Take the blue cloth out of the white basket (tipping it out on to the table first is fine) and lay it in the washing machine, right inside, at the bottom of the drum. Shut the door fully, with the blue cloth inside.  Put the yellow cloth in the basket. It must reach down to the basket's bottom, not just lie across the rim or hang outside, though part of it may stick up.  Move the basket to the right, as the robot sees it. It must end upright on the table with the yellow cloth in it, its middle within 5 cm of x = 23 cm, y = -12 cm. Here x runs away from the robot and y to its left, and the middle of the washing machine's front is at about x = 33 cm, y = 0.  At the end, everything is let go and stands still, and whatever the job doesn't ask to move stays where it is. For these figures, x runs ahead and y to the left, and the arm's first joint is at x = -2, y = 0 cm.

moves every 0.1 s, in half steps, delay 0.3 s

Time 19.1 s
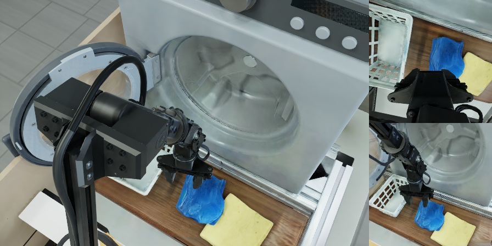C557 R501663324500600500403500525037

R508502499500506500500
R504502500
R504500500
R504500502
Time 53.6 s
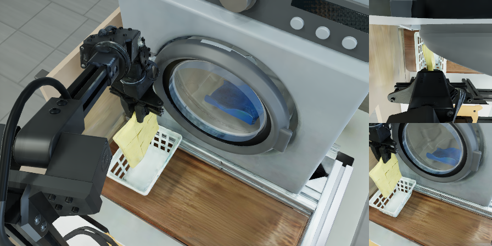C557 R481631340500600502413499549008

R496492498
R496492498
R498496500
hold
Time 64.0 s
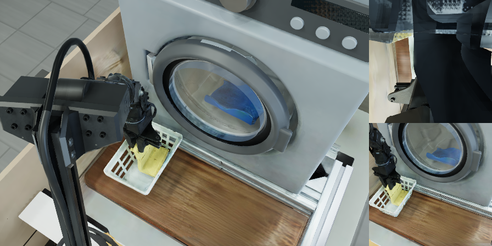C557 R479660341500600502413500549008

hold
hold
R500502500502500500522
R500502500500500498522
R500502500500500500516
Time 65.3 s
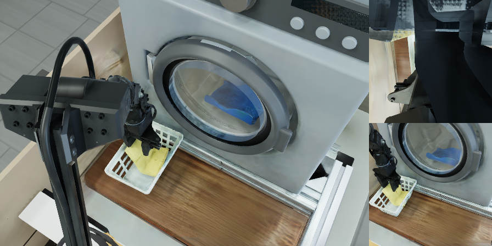C557 R479661341501600502413500550029

R546492469505506512500
R537492479507506508500
R527498488506504506500
R523504490504504506500
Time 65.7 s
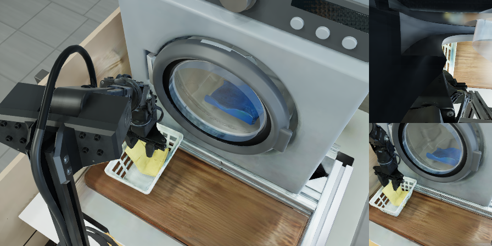C557 R482656337496600503412495546029

R521506488502504506500
R519504491502504504500
R516504493504504504500
R516504493
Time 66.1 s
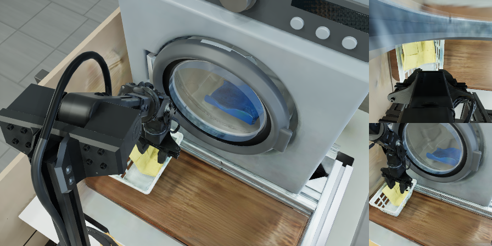C557 R486656335491599506412489547029

R515504491502502504500
R514504493
R512502495
R506500498
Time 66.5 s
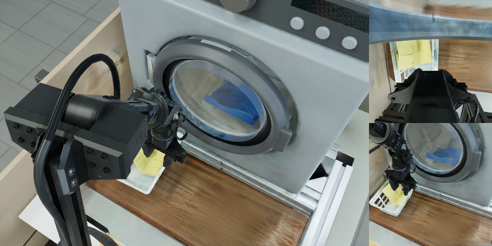C557 R489657333489599509413486546029

R504500498
hold
hold
hold
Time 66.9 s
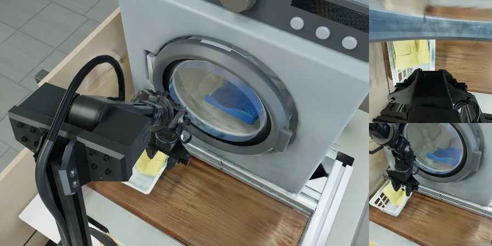C557 R490657333489599510413485547029

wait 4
R500518504
R499528508500496502500
R498534506
R498522504
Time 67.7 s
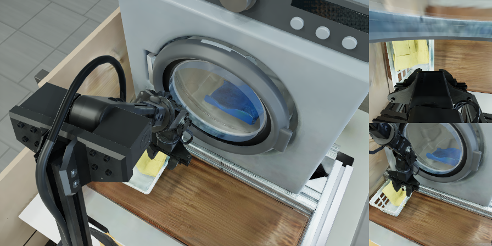C557 R491658333489599510413485547029

R498516502
R498514504
R496516504
R496514504
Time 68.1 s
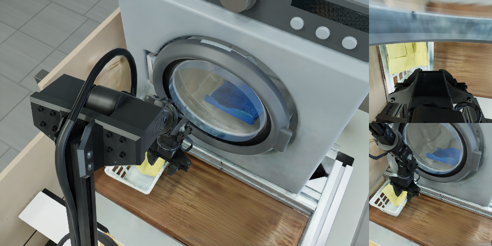C557 R490663332487599508413484546029

R496514502
R494514502
R496514504
R496508502500498500471
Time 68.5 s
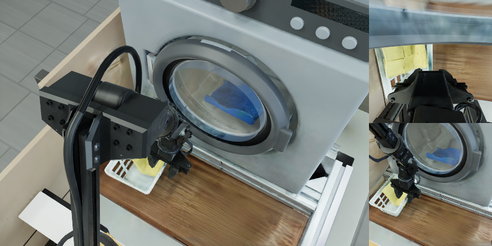C557 R490666332487599508413484547029

R496502502500498500471
R498500504502498500484
R498500504502498500493
R498500504500498500493
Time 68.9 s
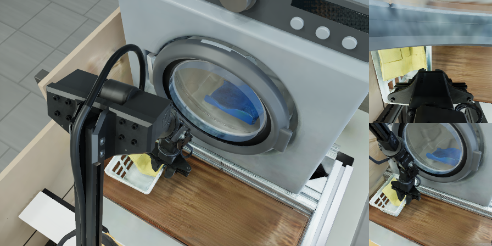C557 R490668332487599508413484547011

R498500504500500500493
hold
hold
hold
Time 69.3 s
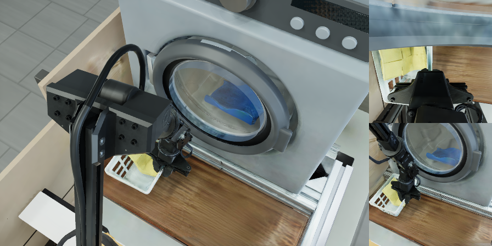C557 R490668332486599508413484547007

hold
R500476498
R506450496
R529458480
R554476468
R561490458500506500494
R563492455500508500494
R563494453
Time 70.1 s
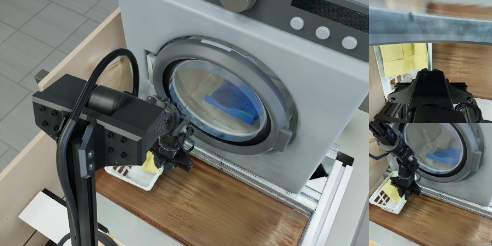C557 R492663332487599509412484545007

R559496454498506500494
R561494454498506500494
R563496453
R561496454500506500494
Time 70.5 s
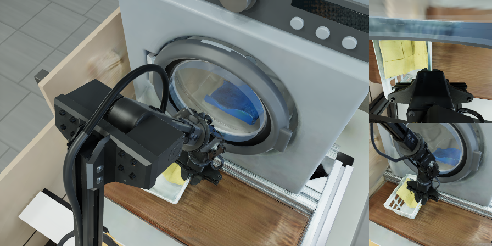C557 R505662324488599510413485547007

R559496454500508502494
R563496453498506502494
R561498454498506500494
R559498454
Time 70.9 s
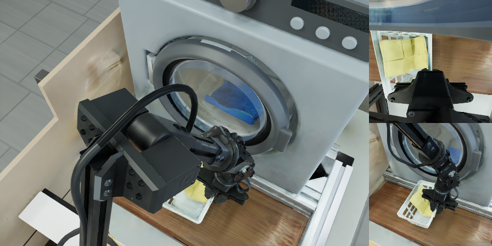C557 R515662315488599510413485548007

R559498456
R555498458500506502494
R536498469500506502494
R528504474
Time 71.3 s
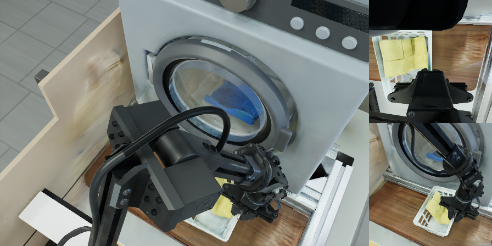C557 R527662307489599509414486549007

R524508476
R523510478
R519508481
R511504485
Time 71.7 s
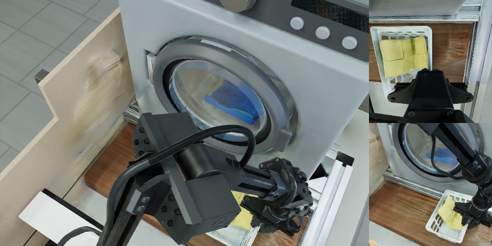C557 R534662303489599510415486551007

R505504490
R502508494
R504510496
R504510496
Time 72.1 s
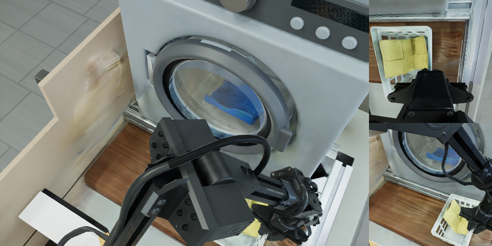C557 R537664300489599510415485551007

R504510496
R506506496
R506504496
R504502496
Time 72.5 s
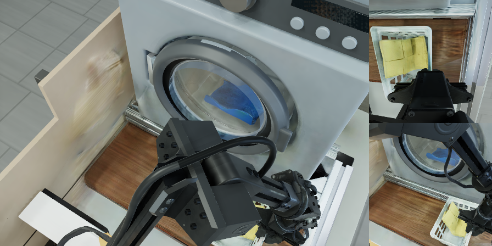C557 R536667300486599509415484550007

R506502496
R506502496
R506502496
R504502496
R504502496
R504500498
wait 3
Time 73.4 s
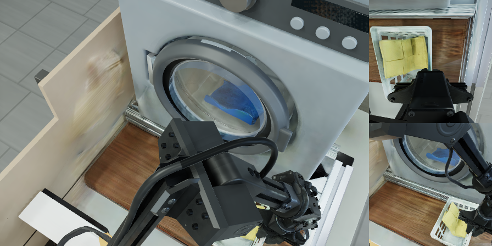C557 R536667300486599509415483550007

R500502500500502500522
R502500500500502498522
R496498500498498502516
R496494502
R496496502
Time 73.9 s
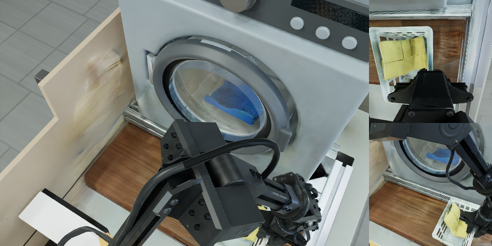C557 R537668299488599509415485551018

R498498502
hold
R502468498
R508438495
R498422502
R484424505500502494500
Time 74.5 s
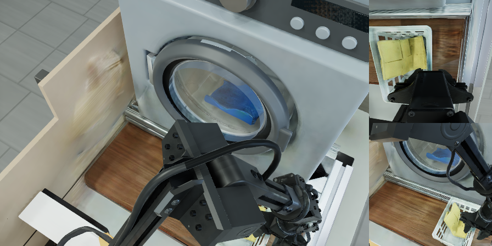C557 R537668299487599509415485551027

R461444511497502492510
R441462520495500492510
R430476527496496494505
R432474529497496492508
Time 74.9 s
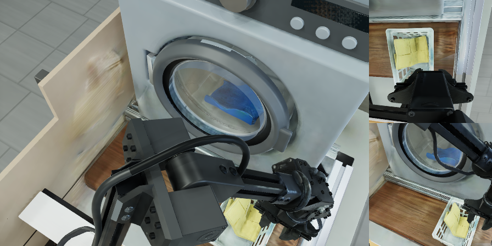C557 R537654300491599509416488552029

R434474525495496492508
R440476524497494492500
R459486517498496494500
R467490512498496496507
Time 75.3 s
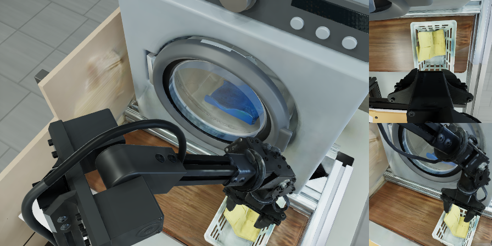C557 R524648304494600505416492554041

R467490512498498496507
R467488512
R471490510
R476494508498496498500
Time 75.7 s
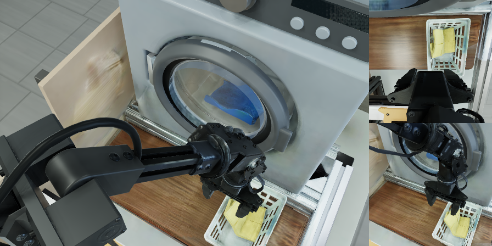C557 R516645307498600503415496553048

R480496505
R480496505
R480496501498500498500
R482496501
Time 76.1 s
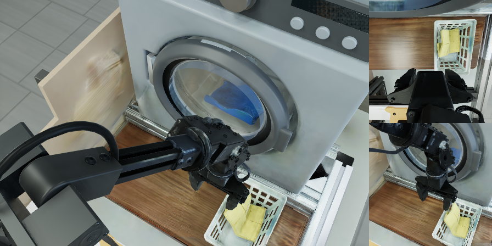C557 R513643310501600504415499553050

R482496501
R486496501
R490498499
R492500497
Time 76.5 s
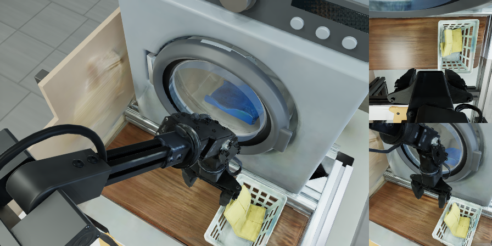C557 R510642311502600503415500553050

R494502496
R494502498
R494502498
R496500498
R496500498
hold
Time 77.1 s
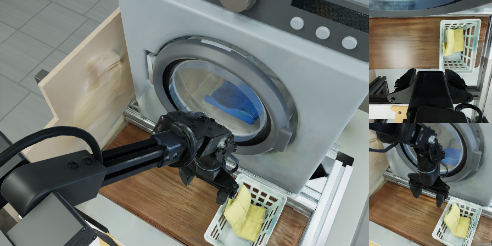C557 R509642311502600503415500553050

hold
hold
hold
hold
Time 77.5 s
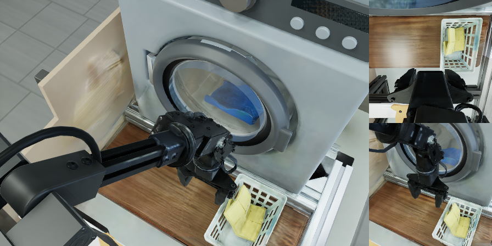C557 R508642311502600503415500552050

hold
hold
hold
hold
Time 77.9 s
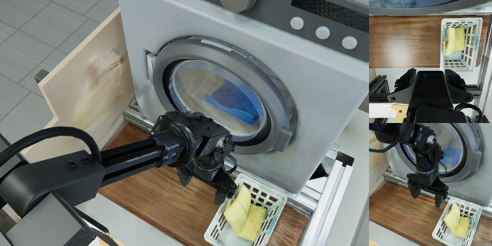C557 R508642311502600503415500552050

hold
hold
hold
hold
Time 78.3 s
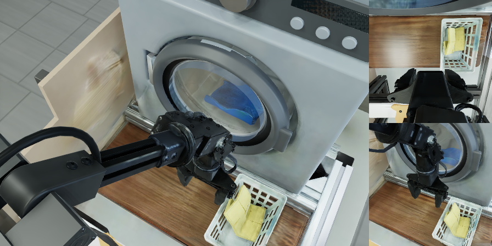C557 R508642311502600503415500552050

hold
hold
hold
hold
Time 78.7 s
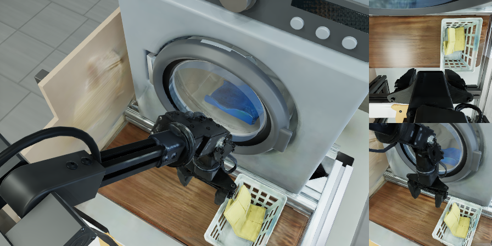C557 R508642311502600503415500552050

done
